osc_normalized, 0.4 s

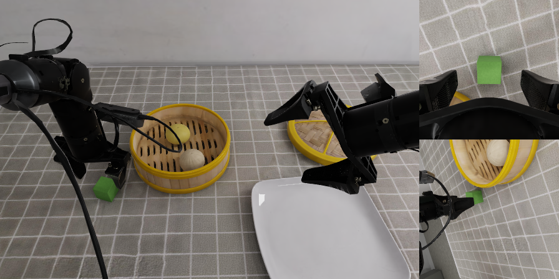R 285 -79 226, 32 70 -64, -31 -57 -76, 100. L 360 248 67, -3 1 -100, 28 96 0, 79. Camera 6 37 532, 69 0 -72, 0 -100 0

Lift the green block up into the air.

[0.000, 0.000, 0.000, 0.000, 0.000, 0.000, -1.00, -0.008, 0.001, -0.131, 0.003, 0.001, 0.004, -0.04]
